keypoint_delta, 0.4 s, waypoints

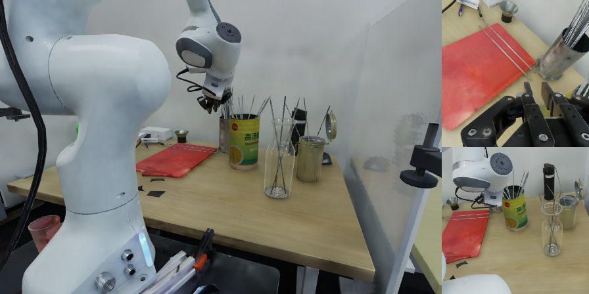R -34 137 901, -17 68 71, 88 -22 42, 20. Camera 386, 0 31 95, 100 0 0

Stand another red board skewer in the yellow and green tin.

R450557635518557401493562421
